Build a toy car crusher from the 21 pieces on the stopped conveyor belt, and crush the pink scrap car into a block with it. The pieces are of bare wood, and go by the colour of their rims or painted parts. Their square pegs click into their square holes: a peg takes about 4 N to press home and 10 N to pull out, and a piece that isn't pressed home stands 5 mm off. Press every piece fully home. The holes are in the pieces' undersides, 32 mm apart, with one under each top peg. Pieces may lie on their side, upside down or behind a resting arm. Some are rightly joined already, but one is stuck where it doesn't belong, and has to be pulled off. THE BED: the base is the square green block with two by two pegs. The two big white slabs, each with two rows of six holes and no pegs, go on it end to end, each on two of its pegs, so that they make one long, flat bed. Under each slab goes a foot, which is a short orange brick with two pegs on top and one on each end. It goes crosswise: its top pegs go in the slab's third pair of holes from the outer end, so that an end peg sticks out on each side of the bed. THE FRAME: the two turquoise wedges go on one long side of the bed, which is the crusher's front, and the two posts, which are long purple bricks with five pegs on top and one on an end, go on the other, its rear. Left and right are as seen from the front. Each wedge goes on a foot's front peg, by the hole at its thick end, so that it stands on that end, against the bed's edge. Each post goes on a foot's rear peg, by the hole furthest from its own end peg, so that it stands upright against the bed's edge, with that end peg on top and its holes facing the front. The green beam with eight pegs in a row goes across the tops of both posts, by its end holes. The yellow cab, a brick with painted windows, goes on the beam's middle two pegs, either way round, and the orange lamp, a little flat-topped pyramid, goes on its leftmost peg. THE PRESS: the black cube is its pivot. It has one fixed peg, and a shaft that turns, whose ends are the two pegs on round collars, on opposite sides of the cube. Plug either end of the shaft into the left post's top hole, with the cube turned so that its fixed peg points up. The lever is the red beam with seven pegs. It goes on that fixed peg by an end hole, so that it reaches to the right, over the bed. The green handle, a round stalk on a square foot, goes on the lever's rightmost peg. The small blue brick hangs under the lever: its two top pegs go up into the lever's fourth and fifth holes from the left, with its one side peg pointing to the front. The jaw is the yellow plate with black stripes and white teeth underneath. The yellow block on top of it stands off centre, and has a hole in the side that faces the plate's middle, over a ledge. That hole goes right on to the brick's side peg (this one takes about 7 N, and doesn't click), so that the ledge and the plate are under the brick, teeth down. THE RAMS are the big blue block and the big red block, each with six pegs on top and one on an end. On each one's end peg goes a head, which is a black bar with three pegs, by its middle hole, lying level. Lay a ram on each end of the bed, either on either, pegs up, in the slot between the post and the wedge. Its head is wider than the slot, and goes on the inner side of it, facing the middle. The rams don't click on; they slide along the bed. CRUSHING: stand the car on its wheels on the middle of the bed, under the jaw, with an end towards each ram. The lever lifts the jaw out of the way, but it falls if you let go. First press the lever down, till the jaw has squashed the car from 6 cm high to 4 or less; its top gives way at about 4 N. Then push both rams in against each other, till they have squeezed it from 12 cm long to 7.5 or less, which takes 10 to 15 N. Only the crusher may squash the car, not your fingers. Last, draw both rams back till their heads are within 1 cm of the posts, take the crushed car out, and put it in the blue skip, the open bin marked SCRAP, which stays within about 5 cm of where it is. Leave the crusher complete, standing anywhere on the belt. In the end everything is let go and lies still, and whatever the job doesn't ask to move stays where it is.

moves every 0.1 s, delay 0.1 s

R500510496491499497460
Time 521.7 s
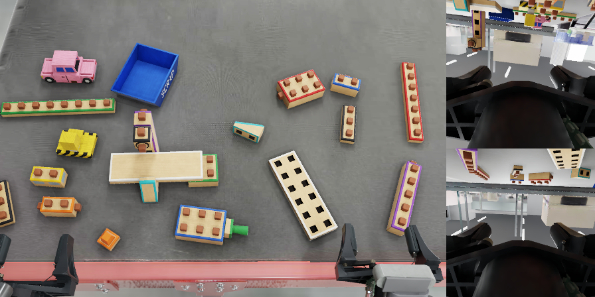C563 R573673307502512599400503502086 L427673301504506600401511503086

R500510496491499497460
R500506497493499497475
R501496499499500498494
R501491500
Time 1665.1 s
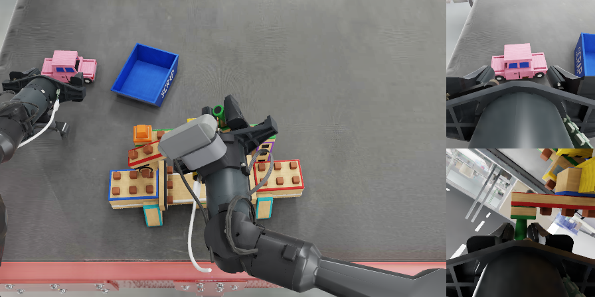C563 R503636343493520598417553483018 L416693398504553585600505492075

R486487499505491501500 L496481500504496495500
R486487500504491501500 L496481501504496495500
R486488499504491501500 L496482500504496496500
R486487499505491501500 L496482500504496495500
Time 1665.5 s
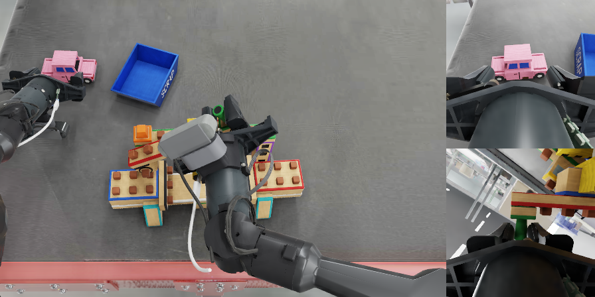C563 R503636343493520598417553483018 L416693398504553585600505492075

R486487500504491501500 L496482500503496495500
R486487499504491501500 L496483500503496495500
R486487499505491501500 L496483500503496495500
R486487500504491501500 L496482500504496496500
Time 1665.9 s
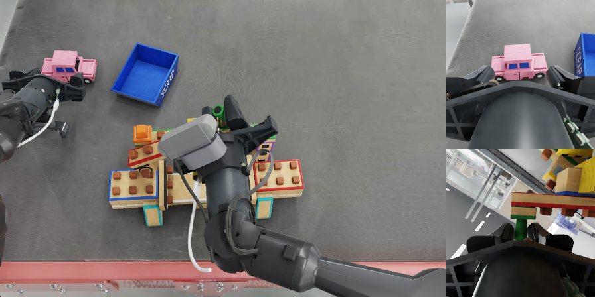C563 R503636343493520598417553483018 L416693398504553585600504492075

R486488500504491501500 L496482500504496496500
R486487499505491501500 L496482500503497496500
R486487499504491501500 L496483500503497495500
R486488499504491501500 L496483500503496495500
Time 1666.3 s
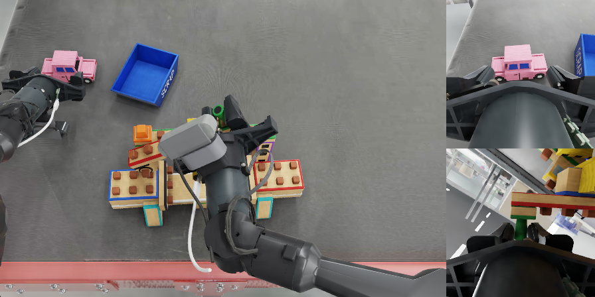C563 R503636343493520598417553483018 L416693398505553585600505492075

R486487500505491501500 L496482500504496495500
R486487500504491501500 L496482500504496495500
R486488499504491501500 L496482500503496495500
R486487499505491500500 L496483500503496496500
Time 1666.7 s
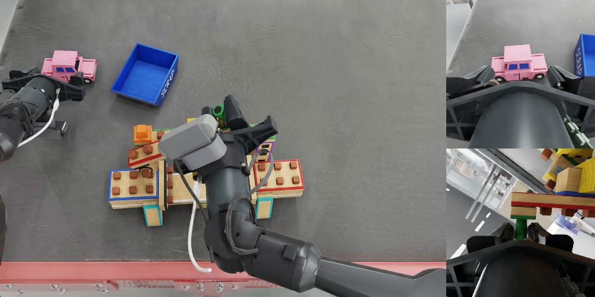C563 R503636343493520598417553483018 L416693398505552585600504492075

R486487500504491501500 L496483500503496495500
R486488500504491501500 L496482500504496496500
R486487499505491501500 L496482500504496496500
R486487499504491501500 L496482500503496496500
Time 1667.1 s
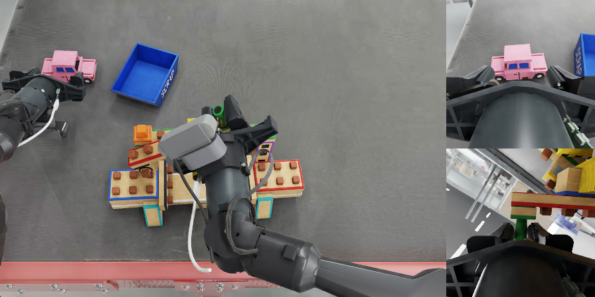C563 R503636343493520598417553483018 L416693398505552585600505492075

R486488499504491501500 L496483500503496495500
R486487500505491501500 L496483500503496495500
R486487500504491501500 L496482500504496495500
R486488499504491501500 L496482500504496495500
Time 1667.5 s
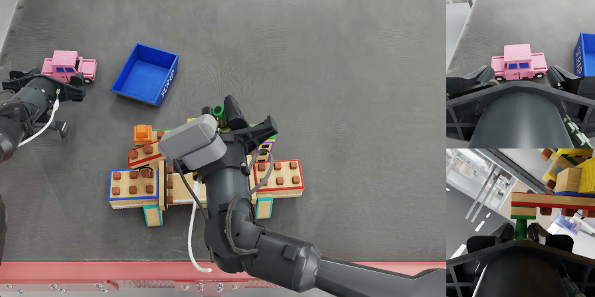C563 R503636343493520598417553483018 L416693398505553585600504492075

R486487499505491501500 L496482500503496496500
R486487499504491501500 L496483500503496496500
R486488499504491501500 L496483500503496495500
R486487499505491501500 L496482500503496495500
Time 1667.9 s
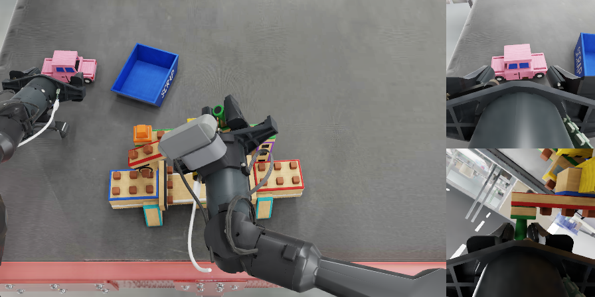C563 R503636343493520598417553483018 L416693398505553585600505492075

R486487499504491501500 L496482500503496495500
R486488500504491501500 L496482500504496495500
R486487499505491501500 L496482501504496496500
R486487499504491501500 L496482500504496496500
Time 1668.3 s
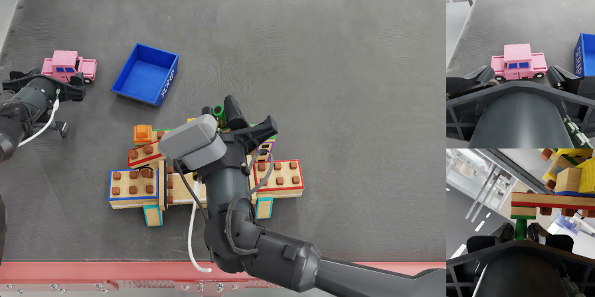C563 R503636343493520598417553483018 L416693398505552585600504492075

R486487500504491501500 L496482500503496495500
R486487500505491501500 L496483500503496495500
R486487500504491501500 L496483500503496495500
R486487500504491501500 L496482500504496496500
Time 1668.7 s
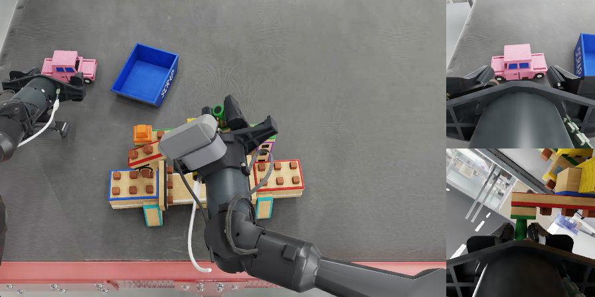C563 R503636343493520598417553483018 L416693398505553585600504492075

R486487500504491501500 L496482500504496496500
R486487499504491501500 L496482500503497496500
R486487500505491501500 L496483500503496496500
R486487500505491501500 L496483500503496495500
